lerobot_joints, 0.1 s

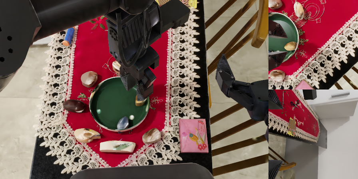R joints 3 -7 -10 -158 -17 74 4, 479 -217 204, 95 15 -25, 15 -99 -2, 103. L joints -111 1 -118 -60 130 75 12, 471 2 61, 0 0 -100, -75 -66 0, 31. Camera 0 -5 879, 50 1 -87, 0 -100 -1
{"right_j1.pos": 3.4, "right_j2.pos": -6.9, "right_j3.pos": -9.9, "right_j4.pos": -158.5, "right_j5.pos": -17.4, "right_j6.pos": 73.5, "right_j7.pos": 3.7, "right_grip.pos": 100, "left_j1.pos": -111.0, "left_j2.pos": 0.6, "left_j3.pos": -117.7, "left_j4.pos": -59.6, "left_j5.pos": 129.7, "left_j6.pos": 74.8, "left_j7.pos": 12.0, "left_grip.pos": 30}

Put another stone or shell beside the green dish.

{"right_j1.pos": 3.4, "right_j2.pos": -6.9, "right_j3.pos": -9.9, "right_j4.pos": -158.5, "right_j5.pos": -17.4, "right_j6.pos": 73.5, "right_j7.pos": 3.7, "right_grip.pos": 100, "left_j1.pos": -110.3, "left_j2.pos": 0.8, "left_j3.pos": -119.1, "left_j4.pos": -58.4, "left_j5.pos": 135.9, "left_j6.pos": 73.4, "left_j7.pos": 17.3, "left_grip.pos": 29}
